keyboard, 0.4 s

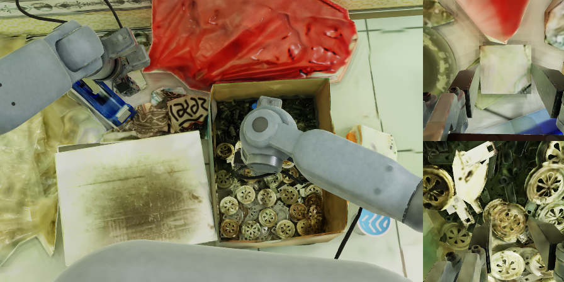R 88 1148 220, -2 100 -3, 98 1 -18, 37. L -178 1161 438, 21 96 17, 44 7 -90, 48. Camera 1178, 0 97 25, 100 0 0

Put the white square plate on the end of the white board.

R> a10 r42 x6 L> a12 r37 s18 x10
